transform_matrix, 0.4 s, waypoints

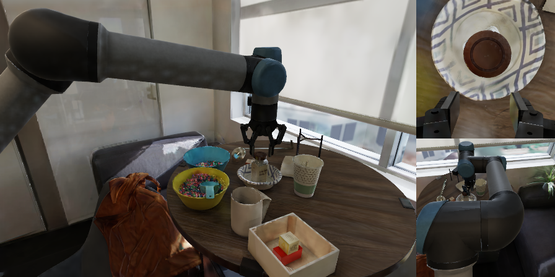R 731 -334 141, -1 0 -100, 50 -87 -1, 44. Camera 81 -611 461, 75 55 -37, 59 -81 -3
matrix: 0.867 0.498 -0.008 0.731 0.498 -0.867 0.004 -0.334 -0.005 -0.007 -1.000 0.141; gripper: 0.044

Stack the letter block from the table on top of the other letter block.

matrix: 0.968 0.252 0.001 0.833 0.252 -0.968 -0.001 -0.256 0.000 0.002 -1.000 0.128
